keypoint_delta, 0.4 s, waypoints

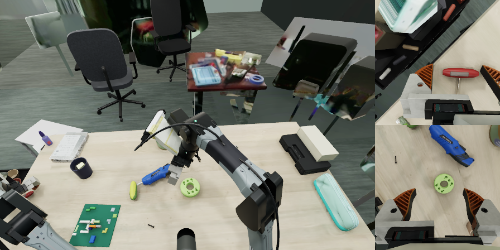R -38 620 388, -27 96 8, 30 0 95, 108. L -762 810 347, -26 94 22, 68 2 73, 108. Camera 831, -1 71 70, 100 1 0

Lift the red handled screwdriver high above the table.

R500500500500500500500500500 L504506500512498501510507503
